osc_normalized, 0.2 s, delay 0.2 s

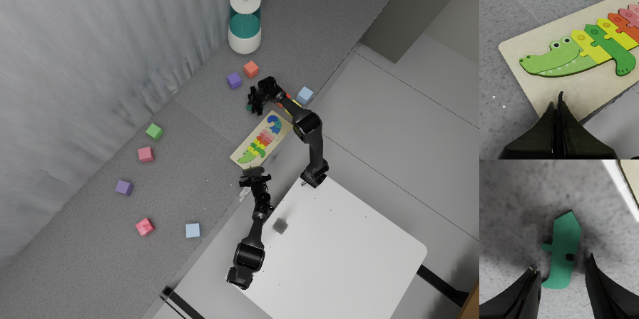R 425 -372 16, 16 9 -98, -79 61 -7, 41. L 237 -109 17, 63 -45 -63, -61 -79 -5, 0. Camera 80 183 1365, 17 -22 -96, -79 -61 0

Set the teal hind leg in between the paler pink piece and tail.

[0.003, 0.002, -0.006, 0.000, 0.000, 0.000, 0.21, 0.000, 0.000, 0.000, 0.000, 0.000, 0.000, 1.00]
